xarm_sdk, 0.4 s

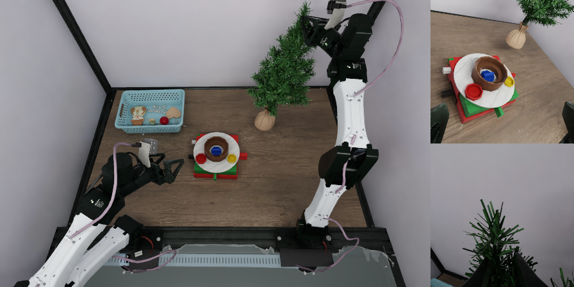R 549 -276 504, 88 48 4, 47 -83 -29, 19. L 196 148 267, 67 -65 -36, -48 -75 46, 94. Camera -168 -8 952, 52 2 -85, 0 -100 -2
right.set_servo_cartesian([549.4, -276.4, 503.8, -81.4, -72.7, -69.8])
right.set_gripper_position(171)
left.set_servo_cartesian([195.5, 147.7, 267.0, 128.1, -54.2, 13.3])
left.set_gripper_position(850)

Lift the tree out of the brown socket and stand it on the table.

right.set_servo_cartesian([550.4, -335.3, 522.6, -62.9, -74.7, -100.4])
right.set_gripper_position(0)
left.set_servo_cartesian([195.5, 147.7, 267.2, 128.1, -54.3, 13.3])
